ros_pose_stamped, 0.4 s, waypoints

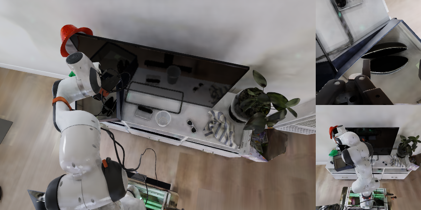R 517 261 419, -5 -12 -99, -93 38 0, 54. Camera 253 -111 1329, 30 8 -95, 27 -96 0
pose: {position: {x: 0.5173, y: 0.2608, z: 0.4195}, orientation: {x: 0.557, y: -0.828, z: 0.035, w: 0.052}}
gripper: {position: 0.0543}

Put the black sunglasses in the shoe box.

pose: {position: {x: 0.5260, y: 0.1024, z: 0.3723}, orientation: {x: 0.521, y: -0.852, z: 0.028, w: 0.037}}
gripper: {position: 0.0587}
